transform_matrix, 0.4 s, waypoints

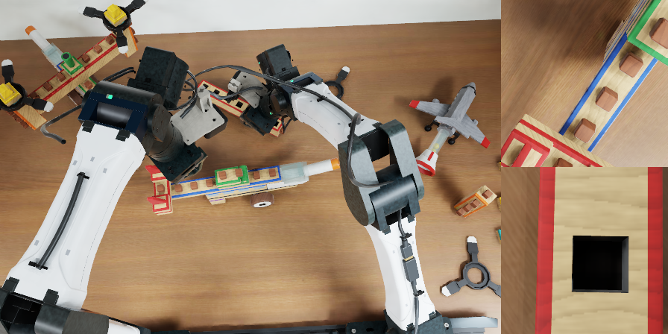R 502 8 31, 28 42 -86, 84 -55 1, 58. L 309 134 236, 17 -11 -98, -79 -61 -7, 55. Camera 30 27 893, 36 -1 -93, -5 -100 -1
right matrix: 0.469 0.837 0.281 0.502 0.727 -0.547 0.416 0.008 0.502 0.009 -0.865 0.031; gripper: 0.058
left matrix: 0.592 -0.786 0.175 0.309 -0.782 -0.614 -0.112 0.134 0.195 -0.071 -0.978 0.236; gripper: 0.055

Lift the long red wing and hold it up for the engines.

right matrix: 0.465 0.840 0.278 0.502 0.730 -0.542 0.417 0.007 0.501 0.009 -0.865 0.031; gripper: 0.015
left matrix: 0.591 -0.788 0.174 0.309 -0.783 -0.612 -0.112 0.134 0.195 -0.070 -0.978 0.236
